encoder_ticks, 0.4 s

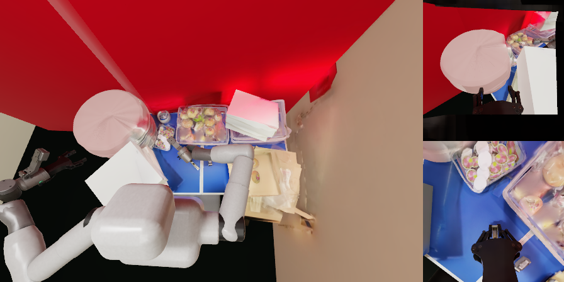R joints 74 15 -114 -94 112 32 -39, 358 56 58, 24 27 -93, 76 -65 1, 16. L joints 76 50 -83 -96 -46 21 -71, 264 542 334, 69 -39 -61, -49 -87 0, 72. Camera 116 -165 1126, 30 2 -95, 4 -100 -1
2892,2223,755,979,3320,2415,1600,16,2912,2611,1099,954,1523,2285,1237,72

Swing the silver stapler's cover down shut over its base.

2853,2353,705,837,3119,2219,1619,10,2912,2611,1099,954,1523,2285,1237,72
